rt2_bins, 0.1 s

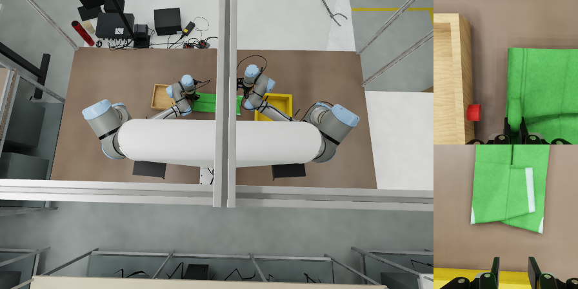R 500 -190 194, 0 0 -100, 100 -1 0, 33. L 517 211 42, 0 0 -100, -8 -100 0, 12. Camera -196 13 1655, 21 0 -98, 1 -100 0

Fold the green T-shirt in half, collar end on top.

0 128 128 128 128 128 128 157 128 129 132 128 128 128 255
